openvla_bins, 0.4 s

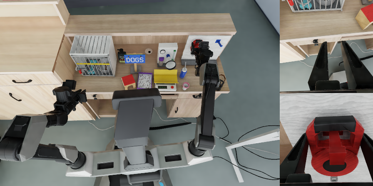R 399 -341 1070, 1 -89 46, 100 3 2, 68. L -310 -12 837, 11 -49 87, 99 6 -9, 19. Camera 997, -2 -46 -89

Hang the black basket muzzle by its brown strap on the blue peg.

128 127 127 129 128 127 197 128 128 128 128 128 128 48
